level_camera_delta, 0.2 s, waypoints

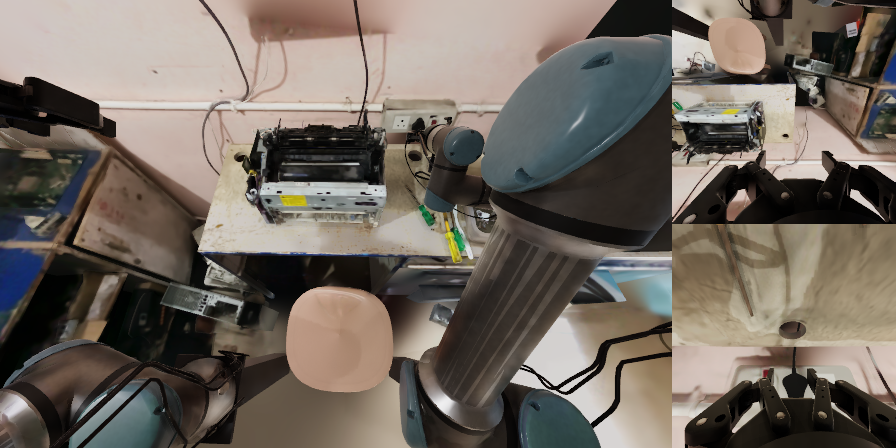R 276 578 604, 2 63 78, -100 1 2, 57. L -358 238 264, 0 89 46, -100 -1 2, 88. Camera 651, -1 90 44, 100 1 0

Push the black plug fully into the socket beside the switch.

R515505493497500500501
